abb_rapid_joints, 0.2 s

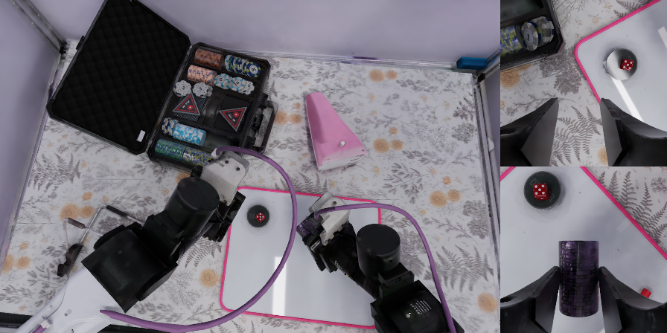R joints 27 74 38 -4 -15 -11, 287 -118 101, 54 56 -63, 71 -70 -1, 39. L joints -38 88 67 -27 -6 -6, 324 71 157, 59 -34 -73, -49 -87 0, 39. Camera 222 3 759, 28 2 -96, 7 -100 0
T_ROB_R: MoveAbsJ [27.2,74.4,37.9,-4.3,-14.5,-11.2], vmax, fine, tool0;
T_ROB_R: g_MoveTo 38.8;
T_ROB_L: MoveAbsJ [-38.5,87.7,67.2,-26.6,-6.1,-6.5], vmax, fine, tool0;
T_ROB_L: g_MoveTo 38.9;

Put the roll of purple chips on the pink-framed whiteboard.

T_ROB_R: MoveAbsJ [26.6,70.3,26.3,5.6,-12.4,-9.4], vmax, fine, tool0;
T_ROB_R: g_MoveTo 0.0;
T_ROB_L: g_MoveTo 39.8;
